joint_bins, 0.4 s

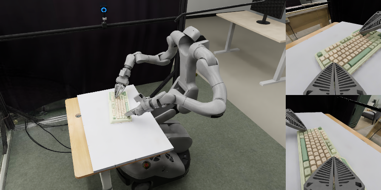R joints -98 -34 8 -128 -2 -43 56, 507 -166 78, 56 56 -62, 78 -60 17, 0. L joints 84 60 23 -137 -50 46 5, 488 58 65, 60 -52 -61, -71 -70 -10, 0. Camera 790 1256 1074, -28 -78 -56, -94 34 0

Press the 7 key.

128 128 128 128 128 128 128 0 129 128 127 127 127 128 128 0
